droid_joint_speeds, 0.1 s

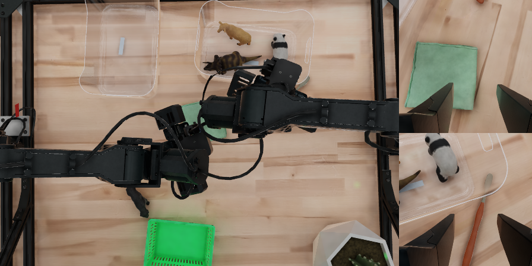R joints -7 117 93 -86 24 110, 111 -166 126, 36 -35 -86, -44 -88 18, 37. L joints -3 109 70 -23 -13 -18, 4 17 84, 19 -48 -86, -95 -30 -5, 39. Camera 0 2 870, 4 1 -100, -2 -100 -1

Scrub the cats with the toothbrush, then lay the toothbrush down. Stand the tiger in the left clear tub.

[0.30, 0.26, -0.05, 0.05, 0.00, 0.88, 0.55, -0.06, -0.44, -0.38, -0.20, 0.21, 0.20, 0.51]
